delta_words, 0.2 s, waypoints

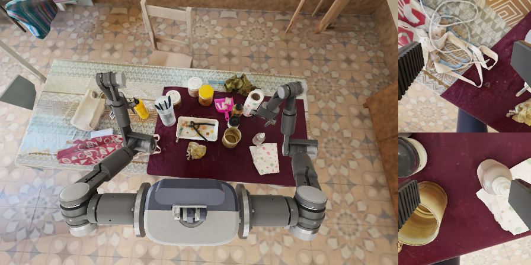R 346 1064 432, -1 100 0, 89 1 -45, 75. L -388 1033 451, 0 100 -4, 81 3 58, 74. Camera 1271, 1 94 33, 100 -1 0

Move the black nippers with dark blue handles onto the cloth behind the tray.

R left 60 up 4 away 5 tipaway 3 ccw 18 tipright 1 L right 33 up 51 away 27 tipaway 4 cw 6 tipleft 1
